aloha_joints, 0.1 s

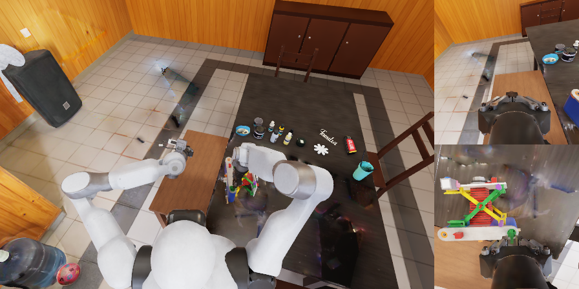R joints -88 -74 43 108 -99 9 44, 419 -169 163, 1 11 -99, -100 -5 -1, 19. L joints -37 -47 61 -113 -127 27 -70, 608 78 251, 79 -9 -60, -22 -96 -14, 0. Camera -119 -62 1162, 63 -1 -77, 1 -100 2
[-0.640, -0.823, 1.061, -1.970, -2.214, 0.470, -1.224, 0.00, -1.530, -1.292, 0.750, 1.885, -1.720, 0.166, 0.761, 0.21]

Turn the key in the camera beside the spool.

[-0.640, -0.823, 1.061, -1.970, -2.214, 0.470, -1.224, 0.00, -1.550, -1.265, 0.773, 1.887, -1.734, 0.188, 0.753, 0.21]
